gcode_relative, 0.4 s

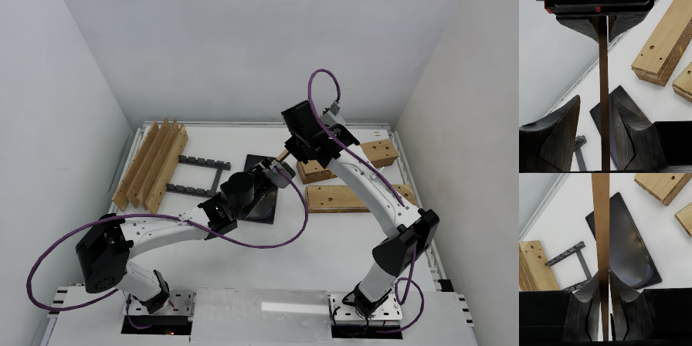R 370 -90 321, 74 -4 -67, -49 -71 -50, 8. L 322 -28 301, 84 -55 -3, -48 -70 -53, 32. Camera -178 -6 972, 57 2 -82, 2 -100 -1

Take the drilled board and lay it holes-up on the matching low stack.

T1 G91 G1 X24.5 Y-45.1 Z-27.0 A6.4 B0.4 C-3.5 S0.0
T2 G91 G1 X-20.2 Y60.1 Z20.5 A-2.5 B5.4 C3.8 S31.9
